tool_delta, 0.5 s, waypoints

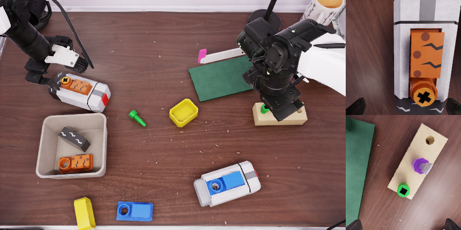R 240 597 327, 21 97 13, 52 0 -86, 94. L -301 638 432, 24 97 0, -30 7 -95, 94. Camera 723, 0 90 43, 100 0 0

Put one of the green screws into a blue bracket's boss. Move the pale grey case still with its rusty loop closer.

R501500500500501500501 L508518495492503499501
